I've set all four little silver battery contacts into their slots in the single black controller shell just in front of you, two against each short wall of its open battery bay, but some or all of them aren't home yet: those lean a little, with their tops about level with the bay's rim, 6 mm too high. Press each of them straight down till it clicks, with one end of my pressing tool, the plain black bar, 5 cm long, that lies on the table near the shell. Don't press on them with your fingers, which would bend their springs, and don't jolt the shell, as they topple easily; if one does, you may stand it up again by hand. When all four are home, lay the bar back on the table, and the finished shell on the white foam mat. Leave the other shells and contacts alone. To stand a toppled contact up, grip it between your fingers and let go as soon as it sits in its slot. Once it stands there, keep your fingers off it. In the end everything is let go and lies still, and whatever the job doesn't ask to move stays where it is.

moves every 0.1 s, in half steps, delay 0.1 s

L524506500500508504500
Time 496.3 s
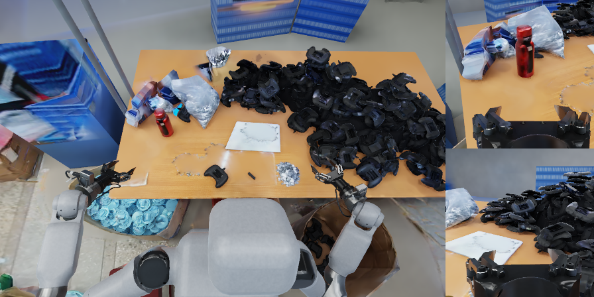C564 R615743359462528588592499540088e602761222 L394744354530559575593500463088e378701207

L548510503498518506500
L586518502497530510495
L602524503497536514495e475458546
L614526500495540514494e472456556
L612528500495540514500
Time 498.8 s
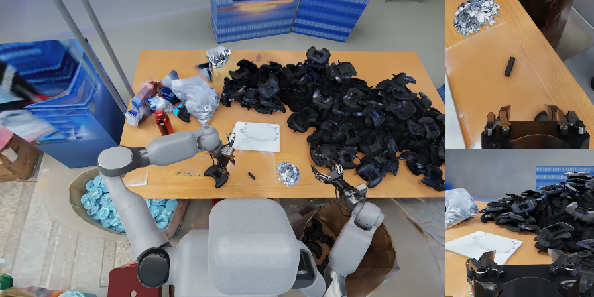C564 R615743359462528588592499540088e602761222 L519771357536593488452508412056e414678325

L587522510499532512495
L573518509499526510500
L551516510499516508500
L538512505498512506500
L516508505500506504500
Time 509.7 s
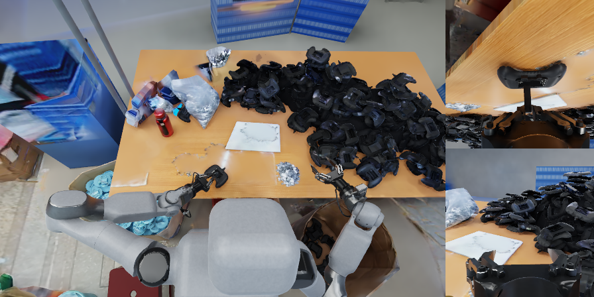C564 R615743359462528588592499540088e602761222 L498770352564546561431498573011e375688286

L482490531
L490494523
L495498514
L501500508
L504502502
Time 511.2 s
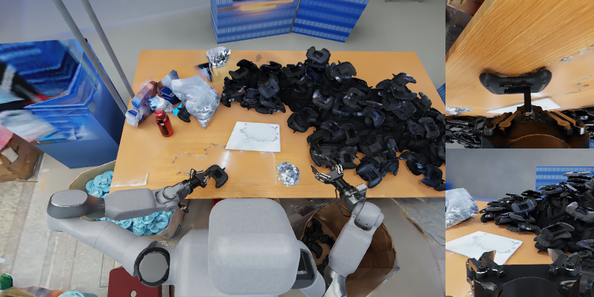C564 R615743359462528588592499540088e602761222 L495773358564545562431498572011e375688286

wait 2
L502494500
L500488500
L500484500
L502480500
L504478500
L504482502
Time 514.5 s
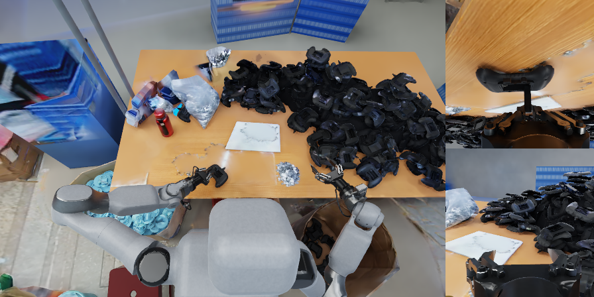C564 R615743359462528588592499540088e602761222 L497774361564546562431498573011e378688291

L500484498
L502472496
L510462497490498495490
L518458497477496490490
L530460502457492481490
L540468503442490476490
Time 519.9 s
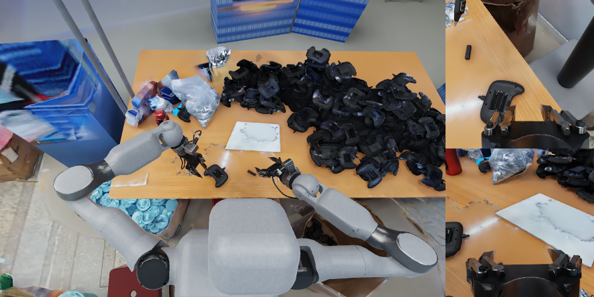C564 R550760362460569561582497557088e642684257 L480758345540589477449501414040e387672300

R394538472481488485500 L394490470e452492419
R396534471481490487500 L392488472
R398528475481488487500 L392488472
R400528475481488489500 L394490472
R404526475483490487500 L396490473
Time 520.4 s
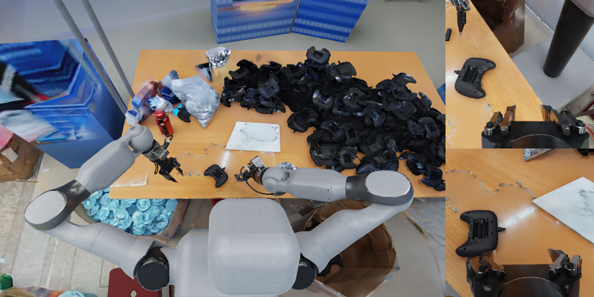C564 R524769355465583543577499564088e620654297 L452755338540589477449500414040e375674280

R418524476485492489500 L410490478e480508439
R428520481487492491500e426500561 L425492483e490484451
R451516489490496495500 L445494486
R461510493494496496500 L457496489
R484504497 L479498493e501482490
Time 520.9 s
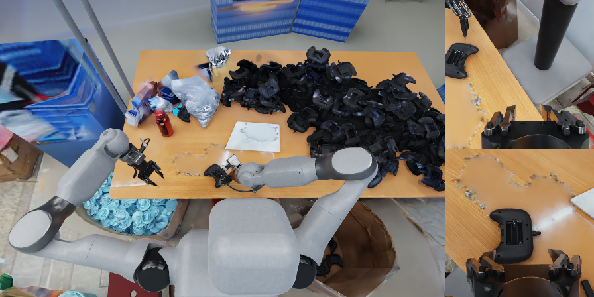C564 R507774350470590531573501569088e601651314 L433753333540589477449501414040e370674267

R494500500 L494500498e502488500
hold
hold
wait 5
R488510507
R481518515
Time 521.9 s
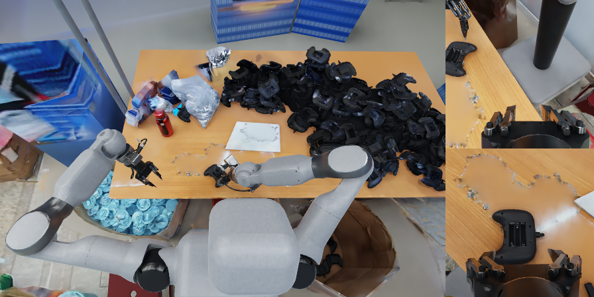C564 R505775350471591530572501569088e598652316 L432753333540589477450501414040e371672266

R477530518
R479538520
R487538511
R496532504
R502524500
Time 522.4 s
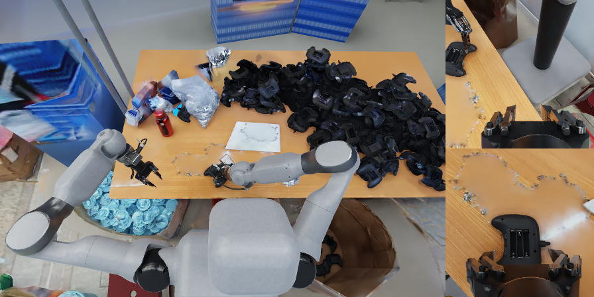C564 R500782353470591530572501569088e592656322 L432753333540589477450501414040e371672266

R504520498
R502512500
R502508500
R502504502500500500460
R502504500500500500460
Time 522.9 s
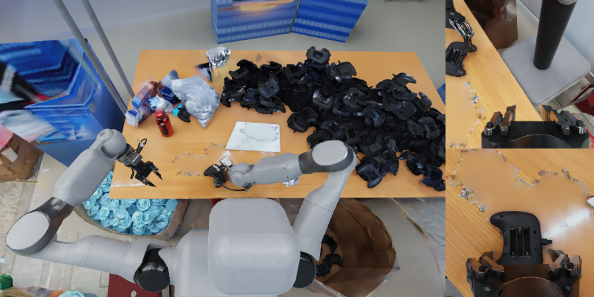C564 R501785353470591530572501569083e592658323 L432753333540589477450501414040e371672266

R502502500500500500460
R504502500500500500460
R504502500500500500460
R502502498500500498460
hold
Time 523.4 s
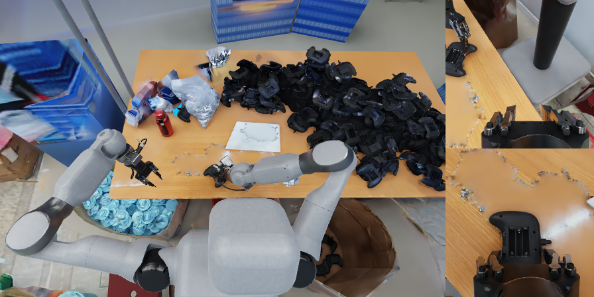C564 R501785354470590530572501569066e592659323 L432753333540589477450501414040e371672266

hold
hold
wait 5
R506488504
R513474509
R522454526
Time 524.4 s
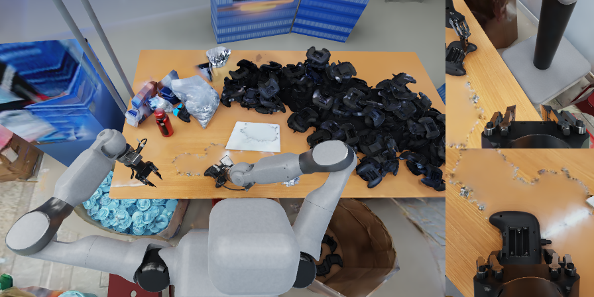C564 R502784354471591529572500570066e592657322 L432753333540589477450501414040e371672266

R527442536
R547452563
R564464582
R577482591
R575488593e517484479
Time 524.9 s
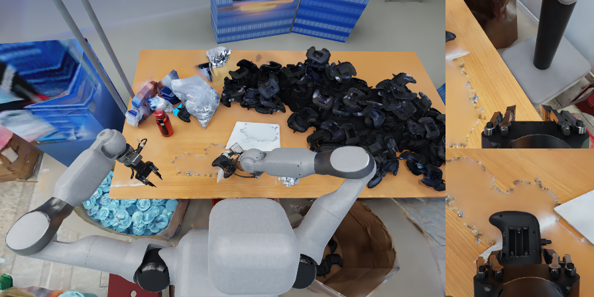C564 R513775365471591529571501570066e601653314 L432753333540589477450501414040e371672266

R577494591e503480486
R579492595
R579492593
R579494593
R579496591e484494507
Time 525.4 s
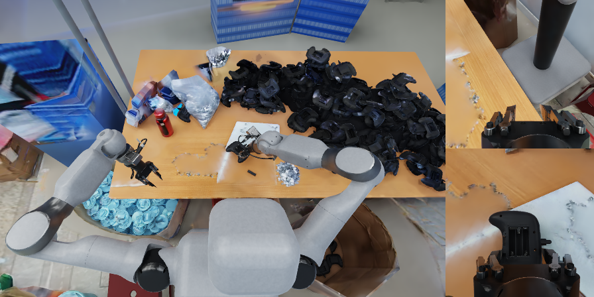C564 R532775386470591529571501570066e604652312 L432753333540589477450501414040e371672266

R581496590e475492514
R583498594
R581504594
R563524572
R548532559
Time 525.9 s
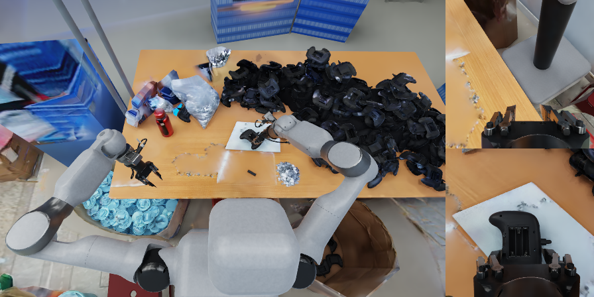C564 R551777406470591529572501570066e601655316 L432753333540589477450501414040e371672266

R529534536e478522526
R520526527e479514520
R507516514
R502510506
R498506502
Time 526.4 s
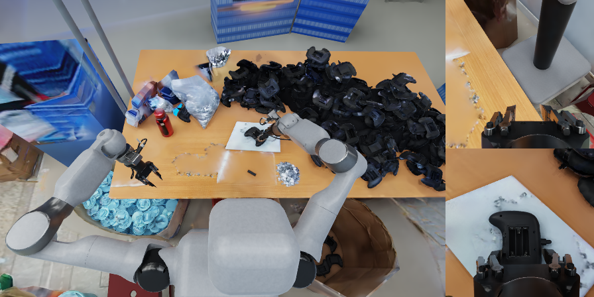C564 R557783413471591530572500569066e598660320 L432753333540589477450501414040e371672266

R498506502
R500506500
R500504500
R500504498
R500504498
R498504498
R498504498
R500504498
R500504498
R500504498500500500522
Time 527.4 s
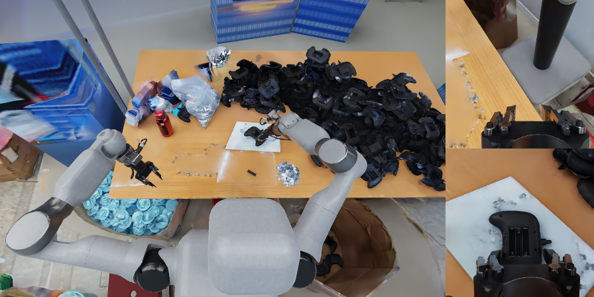C564 R557783413471591530572500569066e598660321 L432753333540589477450501414040e371672266

R498504498500500500522
R498504498500500500519
R498500500500500502506
hold
hold
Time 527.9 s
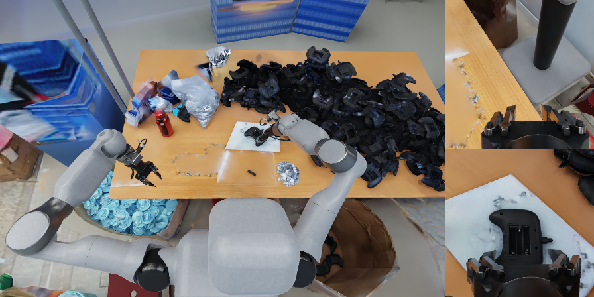C564 R557785413471591530572501569087e598660321 L432753333540589477450501414040e371672266

R498496502
R498482502
R498468502
R506438498
R511420487
R524414478
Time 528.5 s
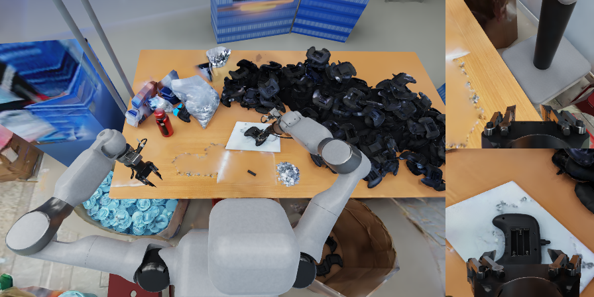C564 R557776412470591530572501569087e599656318 L432753333540589477450501414040e371672266

R532422466e515440451
R532442468e507448459
R522456476
R511482485
R506496494
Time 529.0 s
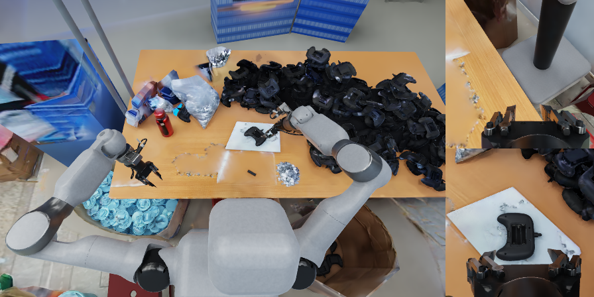C564 R563761407470590530572501569087e602645308 L432753333540589477450501414040e371672266

R504502496
R504502498
R504500498
hold
hold
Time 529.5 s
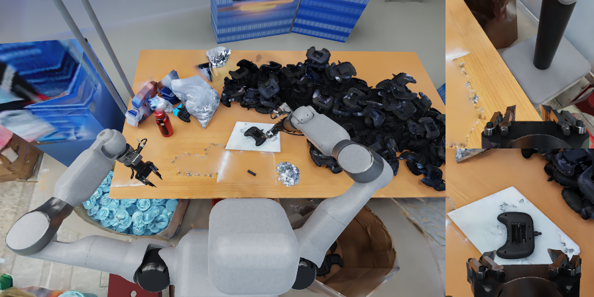C564 R564760406470591530572501569087e602645308 L432753333540589477450501414040e371672266

hold
hold
hold
hold
hold
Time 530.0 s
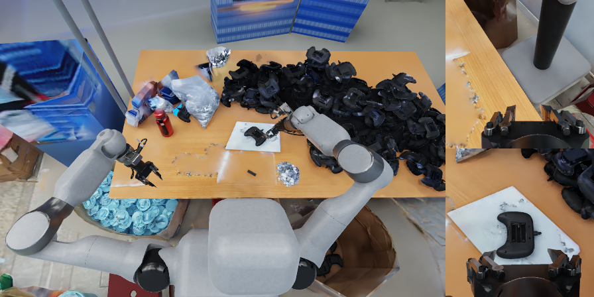C564 R564760406470591530572501569087e602644308 L432753333540589477450501414040e371672266

hold
hold
hold
hold
hold
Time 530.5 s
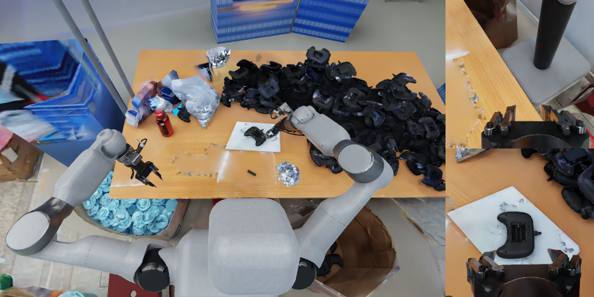C564 R564760406470591530572501569087e602644308 L432753333540589477450501414040e371672266

done
